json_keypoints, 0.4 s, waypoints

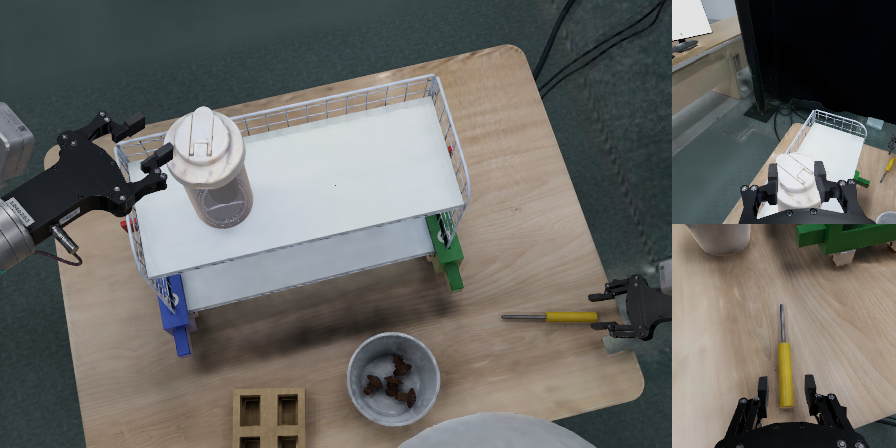R 259 -356 49, 22 81 -55, 97 -26 0, 34. L 454 170 517, 47 -84 -28, -87 -50 0, 35. Camera 110 77 1217, 30 -8 -95, -25 -97 0
{"right": {"points": [232.6, -452.9, 115.0, 232.9, -348.8, 49.5, 284.9, -362.9, 49.5]}, "left": {"points": [397.1, 270.1, 550.0, 430.4, 156.3, 516.7, 477.7, 183.3, 516.5]}}

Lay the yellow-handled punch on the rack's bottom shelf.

{"right": {"points": [235.8, -439.6, 90.6, 236.9, -335.4, 25.3, 288.9, -349.9, 25.3]}, "left": {"points": [397.2, 270.1, 550.3, 430.4, 156.4, 517.0, 477.8, 183.4, 516.6]}}
